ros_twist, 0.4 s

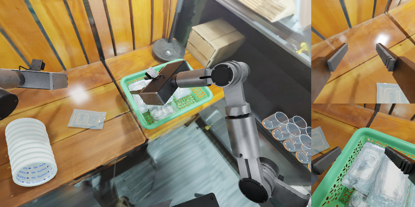R 598 -13 115, 52 46 -72, 65 -76 -1, 78. L 687 273 106, 62 -16 -77, -26 -97 -1, 50. Camera 286 68 559, 44 -23 -87, -26 -96 12

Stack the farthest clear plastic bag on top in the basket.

right_twist: {linear: {x: -0.108, y: 0.314, z: -0.036}, angular: {x: 0.02, y: -0.02, z: 0.70}}
right_gripper: {position: 0.078}
left_twist: {linear: {x: 0.000, y: 0.000, z: 0.000}, angular: {x: 0.00, y: 0.00, z: 0.00}}
left_gripper: {position: 0.050}
